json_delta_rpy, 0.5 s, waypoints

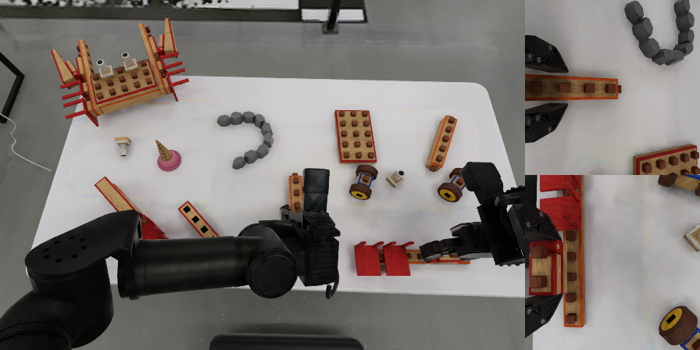R 319 -292 66, -5 1 -100, 3 -100 -1, 64. L 423 7 31, 53 6 -85, 3 -100 -5, 40. Camera 213 86 740, 39 1 -92, 2 -100 0

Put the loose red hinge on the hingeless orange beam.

{"right": {"position": {"x": 4.9, "y": 1.4, "z": -19.7}, "rotation": {"roll": 0.3, "pitch": -0.6, "yaw": 0.1}, "grip": 0.22}, "left": {"position": {"x": -12.2, "y": -0.9, "z": 21.4}, "rotation": {"roll": -0.1, "pitch": 0.0, "yaw": 0.2}, "grip": 0.44}}
